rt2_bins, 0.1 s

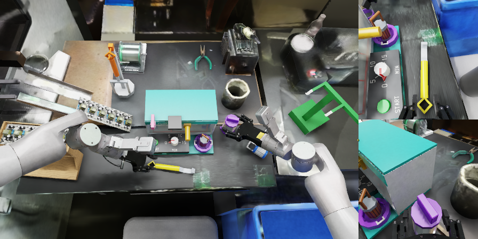R 492 -225 63, 62 66 -42, 73 -69 0, 60. L 361 59 51, -10 -67 -74, -99 14 0, 30. Camera 150 -1 865, 41 -4 -91, -3 -100 3

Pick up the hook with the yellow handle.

0 128 128 128 128 128 128 30 128 128 128 128 128 128 149
